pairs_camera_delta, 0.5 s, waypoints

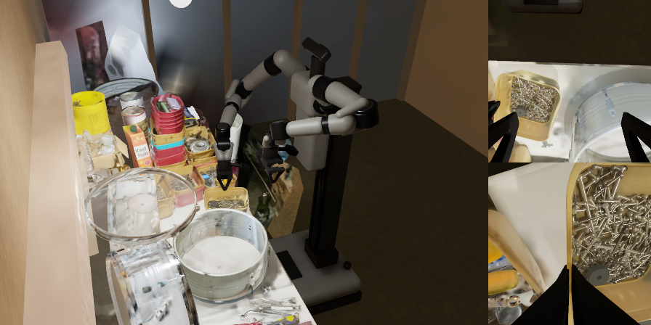R -83 109 1941, 1 92 39, 8 38 -92, 2. L 95 43 1733, -2 80 60, 36 57 -74, 89. Camera 1262, 0 -83 -56

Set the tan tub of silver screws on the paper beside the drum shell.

R: position x=+2 y=+11 z=+9 rotation rx=+0.3 ry=+0.1 rz=-0.4 grip=-2 | L: rotation rx=+0.0 ry=+0.0 rz=+0.0
